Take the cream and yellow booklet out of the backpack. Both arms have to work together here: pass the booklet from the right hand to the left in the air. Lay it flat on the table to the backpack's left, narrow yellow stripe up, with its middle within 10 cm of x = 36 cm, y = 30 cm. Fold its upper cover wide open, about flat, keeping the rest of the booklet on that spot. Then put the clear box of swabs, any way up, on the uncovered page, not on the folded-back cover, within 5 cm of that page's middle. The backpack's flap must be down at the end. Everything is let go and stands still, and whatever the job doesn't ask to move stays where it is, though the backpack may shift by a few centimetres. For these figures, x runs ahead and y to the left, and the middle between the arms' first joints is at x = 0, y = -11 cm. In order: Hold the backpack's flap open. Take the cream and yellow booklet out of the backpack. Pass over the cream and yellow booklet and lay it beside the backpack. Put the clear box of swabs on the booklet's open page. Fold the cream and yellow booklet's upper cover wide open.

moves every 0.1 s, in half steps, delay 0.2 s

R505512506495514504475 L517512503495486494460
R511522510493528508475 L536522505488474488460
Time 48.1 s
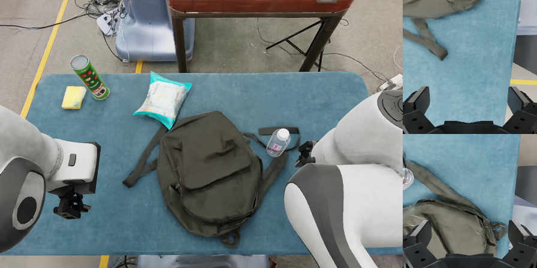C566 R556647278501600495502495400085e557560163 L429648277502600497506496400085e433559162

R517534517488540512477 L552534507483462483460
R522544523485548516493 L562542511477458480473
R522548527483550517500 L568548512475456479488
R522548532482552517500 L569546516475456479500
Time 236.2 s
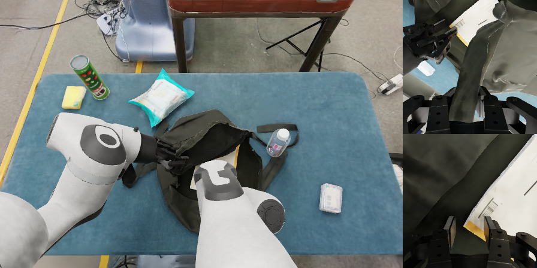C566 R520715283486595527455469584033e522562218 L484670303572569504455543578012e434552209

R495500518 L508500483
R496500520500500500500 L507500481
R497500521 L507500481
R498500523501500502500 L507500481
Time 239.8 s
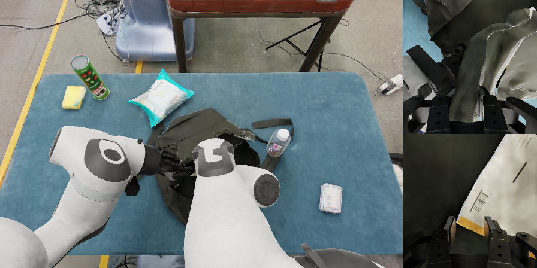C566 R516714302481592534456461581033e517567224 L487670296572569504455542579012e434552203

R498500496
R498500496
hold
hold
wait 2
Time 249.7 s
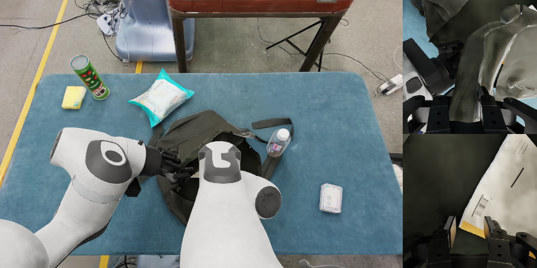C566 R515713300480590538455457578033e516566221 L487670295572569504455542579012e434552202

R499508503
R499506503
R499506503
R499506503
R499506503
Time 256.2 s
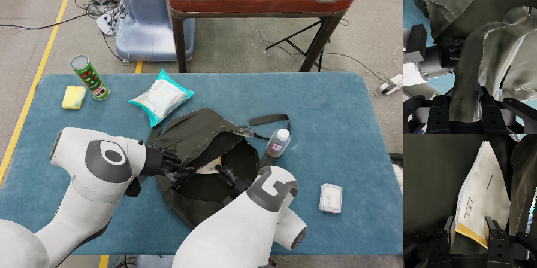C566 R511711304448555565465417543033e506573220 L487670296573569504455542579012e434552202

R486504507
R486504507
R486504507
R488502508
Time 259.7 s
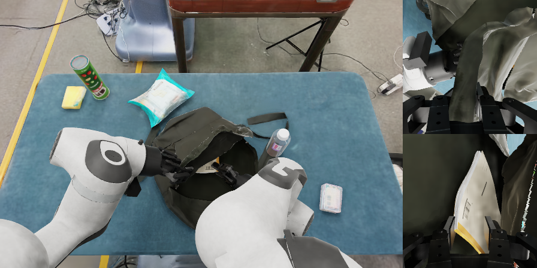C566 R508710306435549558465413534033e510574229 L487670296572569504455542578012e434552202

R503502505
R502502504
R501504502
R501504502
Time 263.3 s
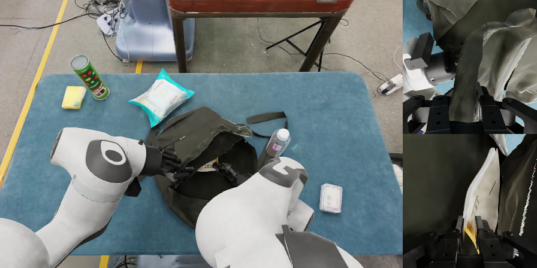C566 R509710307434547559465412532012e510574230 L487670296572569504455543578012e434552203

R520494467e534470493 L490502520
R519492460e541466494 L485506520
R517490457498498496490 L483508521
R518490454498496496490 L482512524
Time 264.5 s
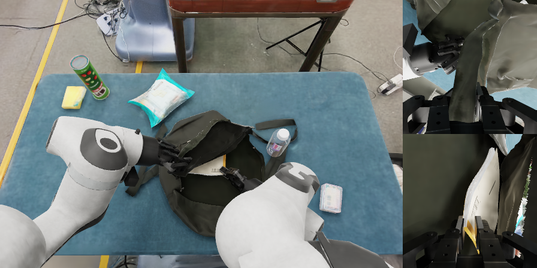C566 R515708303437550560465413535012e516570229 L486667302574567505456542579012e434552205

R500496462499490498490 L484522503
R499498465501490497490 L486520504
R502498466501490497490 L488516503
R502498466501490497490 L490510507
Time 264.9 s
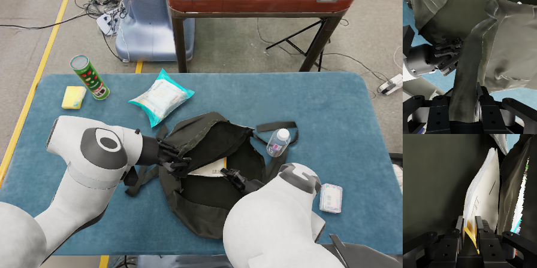C566 R515708302438550560465413536012e518568228 L486668302573568504456542579012e434552206

R500498467501490497490 L493504508
R500500471499492498490 L494498511
R500500476 L495496513
R500502480 L495496513
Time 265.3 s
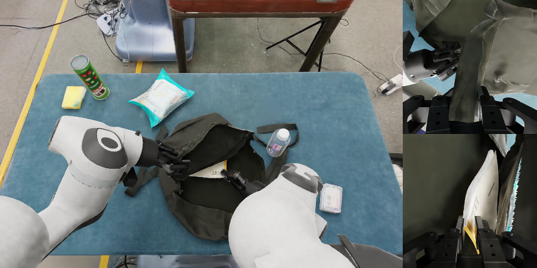C566 R515707300437550559463414534012e519567229 L485671301573569502456544578012e434552208

R499504483 L497496512
R499504483 L498498510
R499504483 L499498507
R499504483
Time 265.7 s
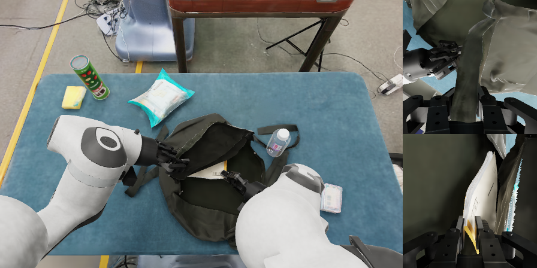C566 R515707300436550558463414534012e521566228 L484670302573569503455544578012e434552208

R499504485
R500504487 L504498498
R501504488 L505498497
R500504491 L505498497
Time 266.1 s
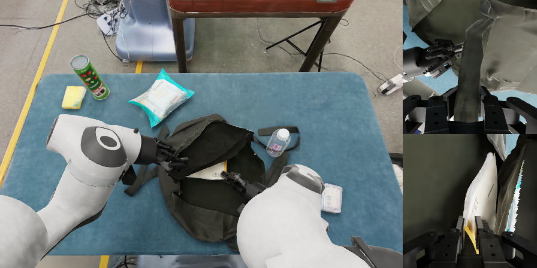C566 R515707299436550558463414534011e521566228 L484670303572569504454543578013e434552208

R500504496 L505498497
R499504498 L505498497
L505498497
L505498497
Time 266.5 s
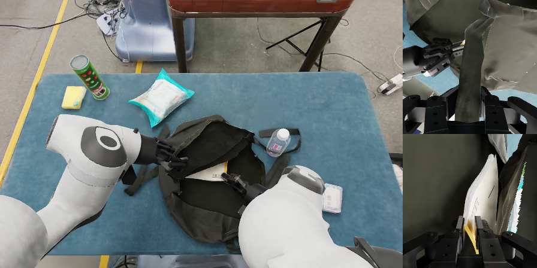C566 R515707298436551557462414534011e522566228 L484670303572569504454542578013e434552208

L505498497
L505498497
L505498497
R499500503496500502490 L511500486
R499500503491500504490 L515500475
R499500503487500506490 L519500465
R498498505485502509490 L521500455
R497496508483502510490 L521500446
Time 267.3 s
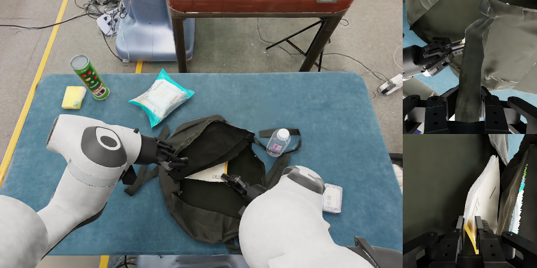C566 R515708297435551556462414535011e522566228 L484670302572569504454543578013e434552208

R496496511481502511490 L521496441
R495494513481502511490 L520492440
R495494513481502511490e523492507 L517490437
R501492515483500510490e525494510 L511488448
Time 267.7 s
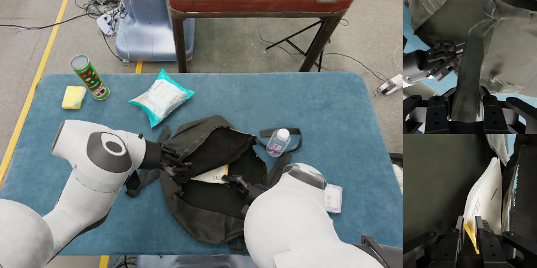C566 R516708296433553552464416540012e523566229 L487672299572569503455544578012e435552207

R505490515485496509490 L505488458
R510490517488494508490 L499490465
R517488518489490505490 L498492468
R520488519492490506490 L498492468
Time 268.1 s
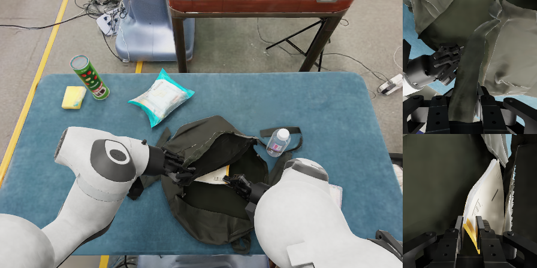C566 R517708295430554546465417544014e525565231 L489671295572569503455543579012e435552204

R520488519492492506490 L497494470
R520490519494494505490 L496492473
R519490522494494505490 L497492479
R519492526494494505490 L498494486
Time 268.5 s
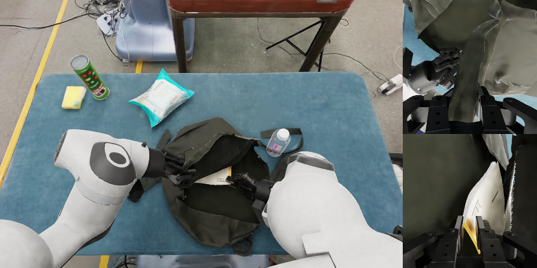C566 R520707294426556539462419544014e528565233 L489671294572569503455543579012e434552202

R523492529494494505490 L499496494
R517494532495498504490e495514522
R515496533e491514518 L502500504
R511498532496504502490 L501500506
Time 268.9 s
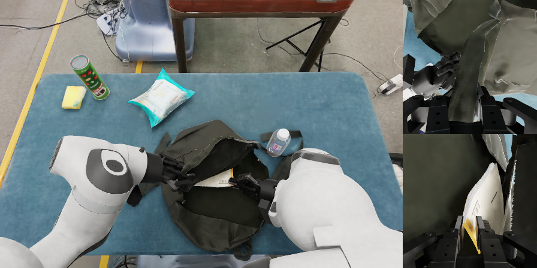C566 R522706293424555533460419543014e529565234 L488670291572569504455542579012e434552198

R509500533497506504490 L501502506
R508500532497506504490 L501502506
R508500532497506504490 L501502506
R508500532496506502490 L501502506
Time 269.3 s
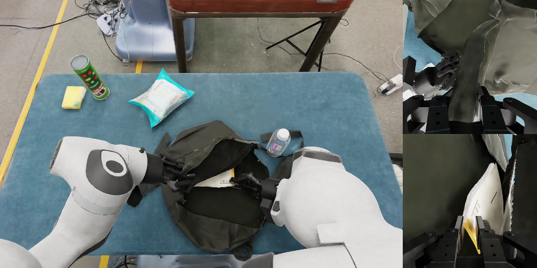C566 R522706293423555532460419542014e530565234 L488670291572569504455542579012e434552198

R508500532 L501502506
R508500527 L500502504
R508502518 L499504503
R510502511 L500506500
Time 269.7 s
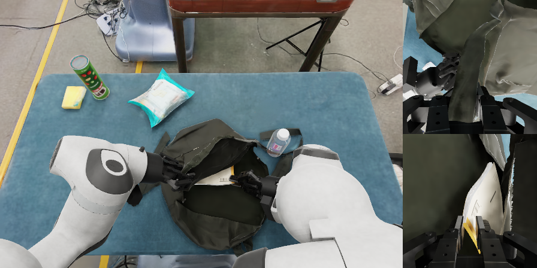C566 R522706295422554532461419544014e529566235 L489670291572569505455542578012e434552198

R509502505 L500508500
R509502505 L499508498
R509502505 L498508501
R509502505 L497506499
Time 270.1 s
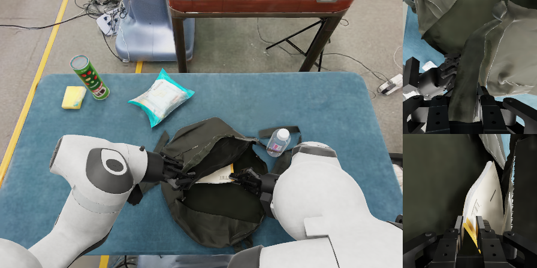C566 R522706296423555532461419545014e528567236 L489669291572569505454543578012e434552198

R508502503 L497506499
R508502503 L497504499
R508502503 L497504499
R508502503 L497504499
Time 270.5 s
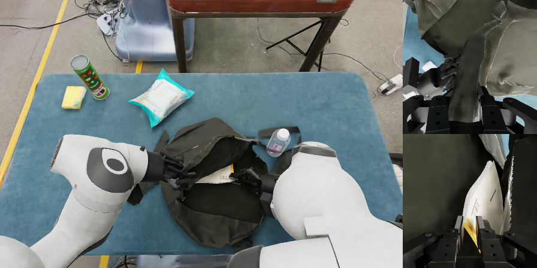C566 R522706296423555532462419545014e528567236 L489670292572569504454543578012e434552199

R508500503
R508500503
R508500503
R508500503
R508500503
R507508501509504496490
R504514498514504493490
R502520495522504490490
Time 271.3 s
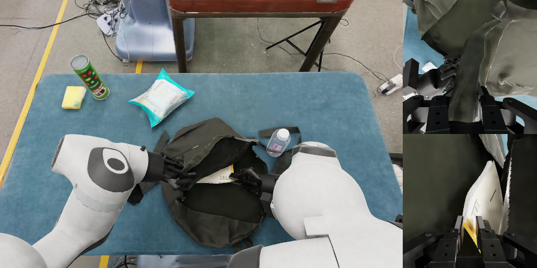C566 R522706296423555532462419545014e528567236 L489670292572569504455543578012e434552199

R503524488525504486490
R500522482525504486490 L498496501
R498520477523504487490 L498494501
R492518473522506490490 L498492501
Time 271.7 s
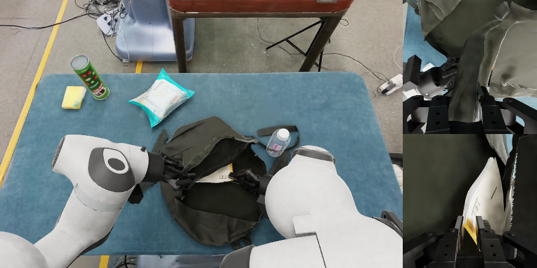C566 R522708297425554538461417540014e526568237 L489671291572569504455543578012e434552200

R486514469520506491490 L498492501
R483512464516504492490e500492487 L498492501
R480508458514502493490e504490485 L498492501
R485504454510500493490 L500492500
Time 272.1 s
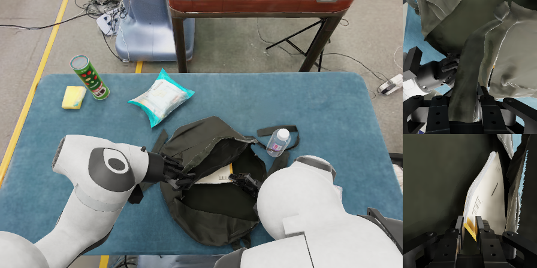C566 R522710297429553547460415536013e524569237 L489671291572569504455543578012e434552200

R488500450508500494490 L500492500
R491496449506498495490 L502492499
R491492447504496494490 L502492499
R487490449505496496490 L502492499
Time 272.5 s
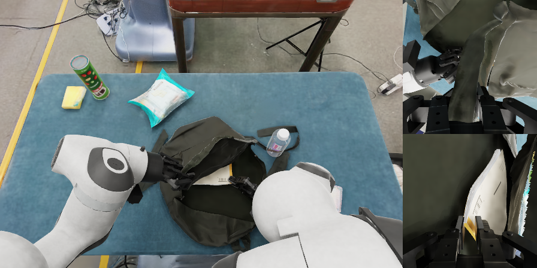C566 R522712295432553551460415535012e524569237 L488671292572569504455543578012e434552200

R488484446502496495490 L502494499
R491480443501496493490 L504494498
R487480444501494493490 L504494498
R484482448502494495490 L503496496
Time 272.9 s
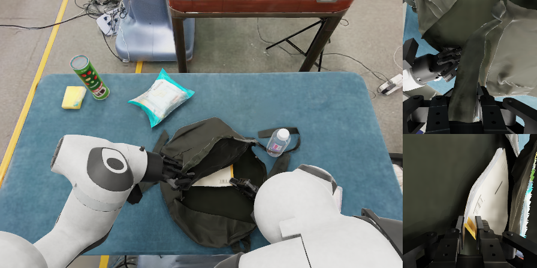C566 R523712294433553552460415535012e524569236 L488671292572569504455543578012e434552200

R482486451503492496490 L503496496
R481488454504490498490e539472475 L503498496
R479488455504490498490e535474477 L503500496
R479488455504490498490 L503500496
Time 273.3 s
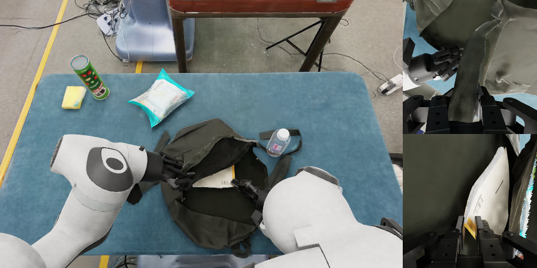C566 R524711293435555553459416536012e527566234 L488670292572569505455542579012e434552199

R478488457504490498490 L503500496
R478488466503492501490 L501502497
R479488479503492501490 L501502497
R481490491503492501490
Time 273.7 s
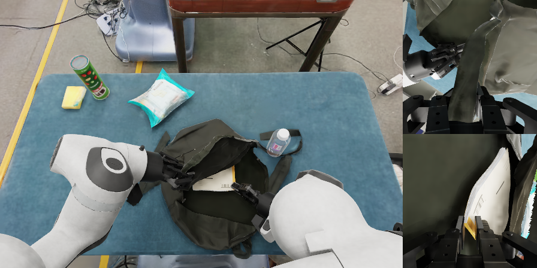C566 R524711289435556552457417536012e529564233 L488670292573569504455543578012e434552199

R486494502503494501490
R491498509
R496500511
R497500512
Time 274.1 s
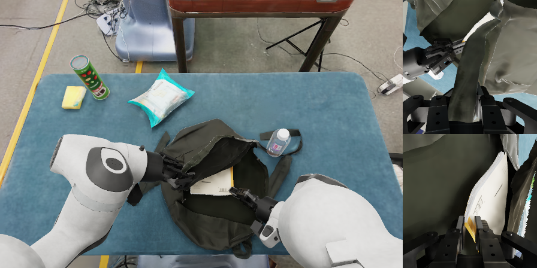C566 R522710286434555551457416534011e532562231 L488670292573569504455543578012e434552199

R499500512
R499500512
R501500511
R502502510
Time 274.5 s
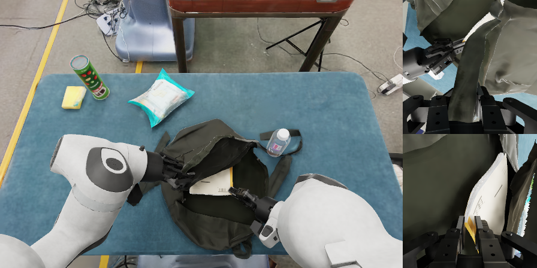C566 R521709286433555551456416533011e532562231 L489670292573569504455543578012e434552199

R503502507
R505504506
R504504505
R506504504
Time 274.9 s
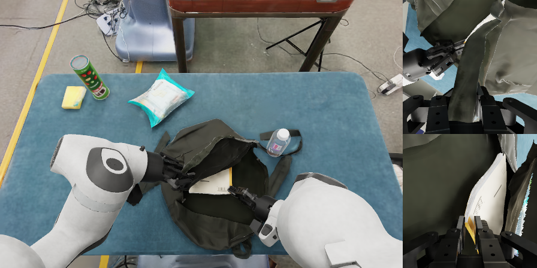C566 R521709287433554550456416532011e532562231 L489670291572569504455543578012e434552199

R506504504
R505504502
R504502503
R504502503
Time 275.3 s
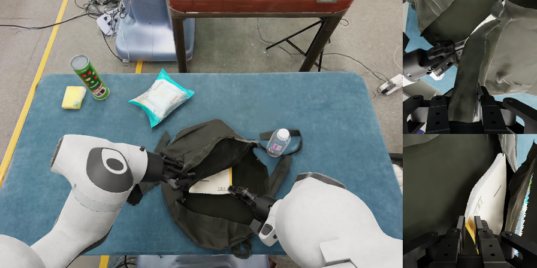C566 R521709287433554550456416532011e531563231 L489670291572569504455543578012e434552199

R504502503
R504502503
R504502503
R503502501
hold
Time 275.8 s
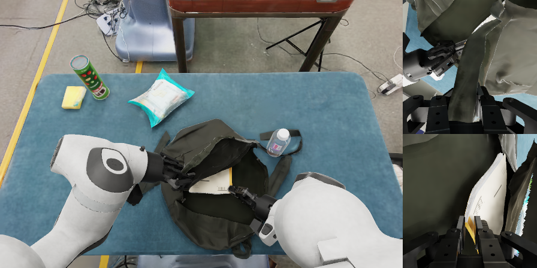C566 R521709287433554550457416532011e531563231 L489670291572569504455543578012e434552199

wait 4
R507496497
R510488493498500501490
R515482489
R514476482497498504490
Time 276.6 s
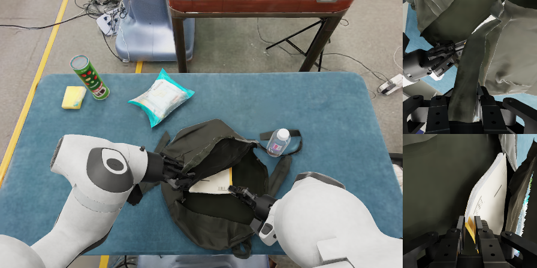C566 R521709287433554551457416533011e531563231 L489670291572569504455543578012e434552199

R513470476496496506490
R511466471497496508490
R515462466501494511490
R516460464501494513490
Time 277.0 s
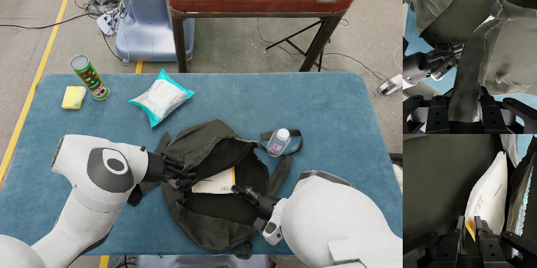C566 R524709287433555550457417534011e533562231 L489670291572569504455543579012e434552199

R516460459503494516490 L496500502
R514460460503492521490 L496500502
R508458461505492524490 L496500502
R505460464506492526490e559490503 L496500502
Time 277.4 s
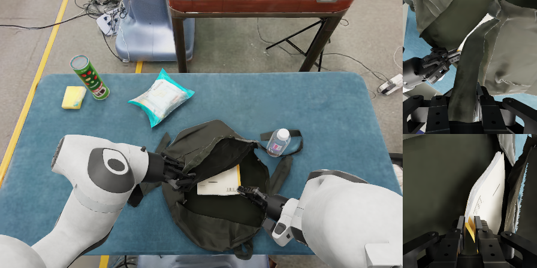C566 R529706286431555548457416534010e538560230 L489670291572569504455543579012e434552199

R500464467505492524491e550492503 L497500504
R493470470505492520491 L497500504
R489472472506492517491 L497500504
R487472473506490517492 L497500504
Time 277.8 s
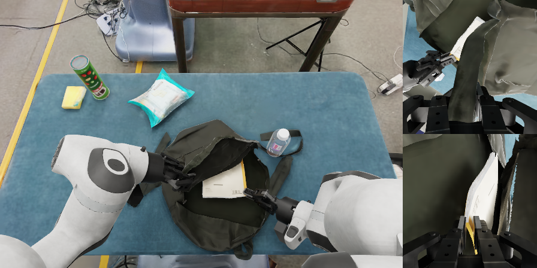C566 R533703283427550547463413534008e543560232 L489670291572569504455543579012e434552199

R489472472506488517492
R494474472506488517492
R493478477504490514493
R491482480504492509493
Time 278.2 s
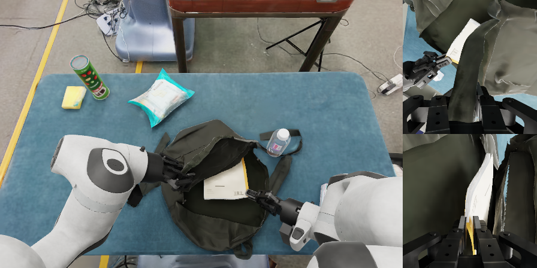C566 R534701282424545546467411533007e545560233 L488671291572569504455543578012e434552199

R488484484505492506493
R486484484505492506493
R486484484505492506493
R486484484505492506493
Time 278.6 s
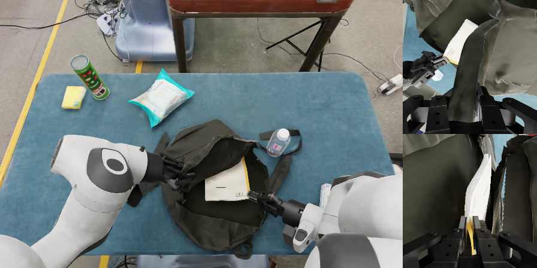C566 R535701281423544546469411533007e546560234 L488671291572569504455543578012e434552199

R487486486505492506493
R489488490504494505493
R492492493504496503493
R496496495
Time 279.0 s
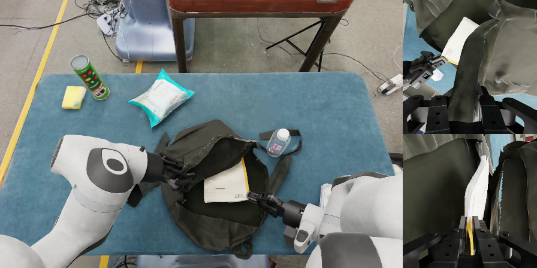C566 R534699280421542544470410531007e546560234 L488671291572569504455543578012e434552199

R496496497
R497496499
hold
hold
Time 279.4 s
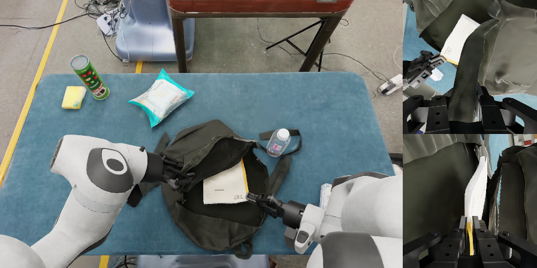C566 R533699279420541543469410530006e546560234 L488671291572569504455543578012e434552199

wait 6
R511496495502498504494
R524494489502496504494
R536492483500492504494
R547496482500490504494
R555498481499486503494
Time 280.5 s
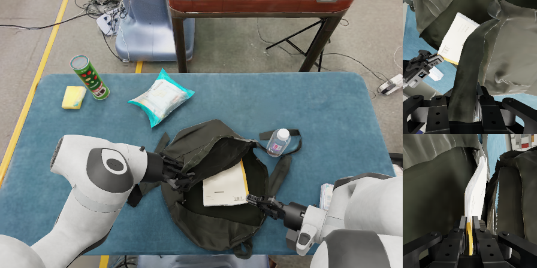C566 R534698277418540541471409529006e547560234 L488670291572569504455543578012e434552199

R560502481500482500494
R568506479499478498494
R571506478496474497494
R576508473496472497494
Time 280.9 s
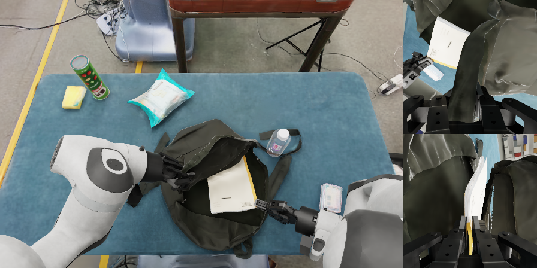C566 R540695273414536538473407526006e551561237 L488670292572569504455543578012e434552199

R579506472496470497494
R583506470496468497494e509548571
R586504471498468496494e514548568
R588500472499468498494
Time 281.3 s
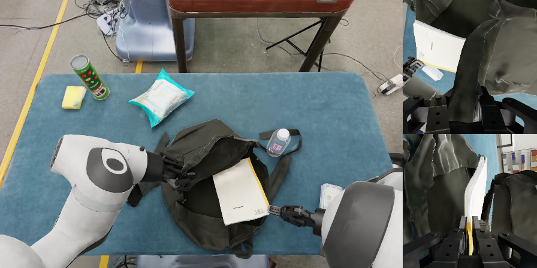C566 R549693268410534527471407521006e553565243 L488670292572569504455543578012e434552199

R587498473500466500494
R585492474499466503494
R585488474499468503494
R582476482502472504494e530536541
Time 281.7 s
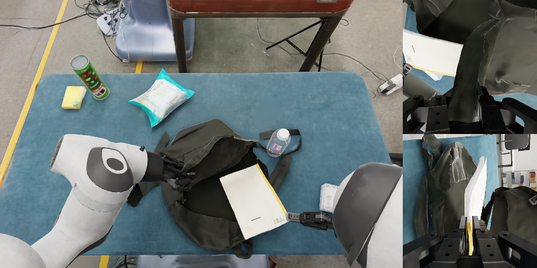C566 R561691263407534516468406514006e558568247 L488670292572569504455543578012e434552199

R579464485503474505494e533526529 L500500500
R556474496501482506494
R553464500503484507494 L497500508500502500490
R553456500504484509494 L495500513500504500490
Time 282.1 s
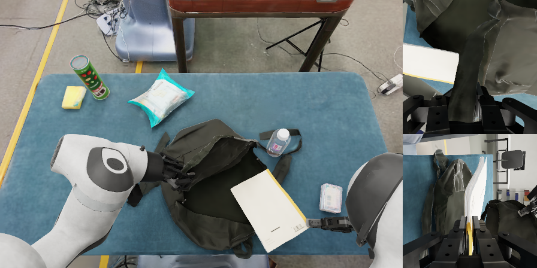C566 R573685259405531507469405506006e564570250 L488670292572569504455543578012e434552199

R542466500501484506494 L495500513
R546454505502488508494 L491500519
R546444505503488507494 L488500521501506502490
R538450506502490508494 L486500518501506502490
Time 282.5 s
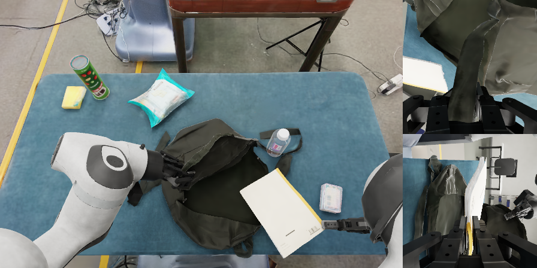C566 R580678257404527504473404501006e568570249 L489670293573568504456543578012e434552201

R539438508503492507494 L484502518502508504490
R537428509504492509494e519486475 L483502519500508504490
R531432510503494507494e518484472 L483502517500508504490
R530432512503494507494 L483502517500508504490
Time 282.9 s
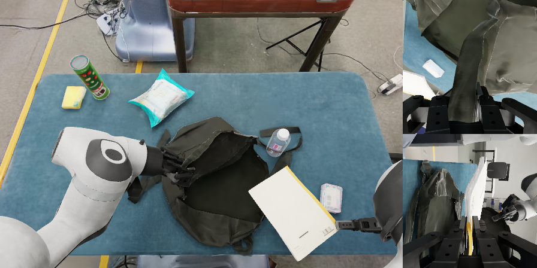C566 R585670257403522502478403498006e571569248 L488670295574567503457544579011e434552203

R526438512501496506494 L483504515500506504490
R524442513499496507494 L484504512501506506490
R519452513498496505494 L485504509501506506490
R517460512495494504494 L484504508501506506490
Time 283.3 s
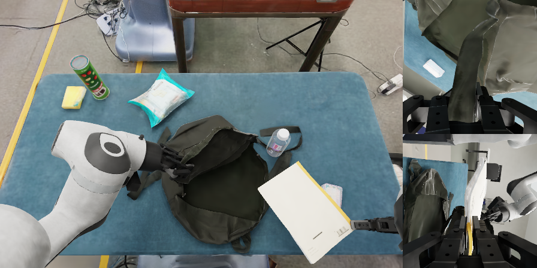C566 R589661256402518502482402492006e574567244 L488670298574567501459544580011e434552206

R512472512495494503494 L485504505500504504490
R507482514492494502494 L484504508500506504490
R504488514491496500494 L481504511501506506490
R501492513491496500494 L480504514501506506490
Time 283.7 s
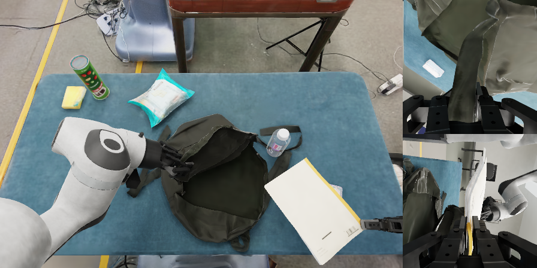C566 R591656256401515503484402490006e575566242 L488670299574567500460544580011e434552207

R501494513491496500494 L479504516501508506490
R501494513491496500494 L480504518501508506490
R501494513493496499494 L481504516500508504490
R501498511495496498494 L483504510500506504490
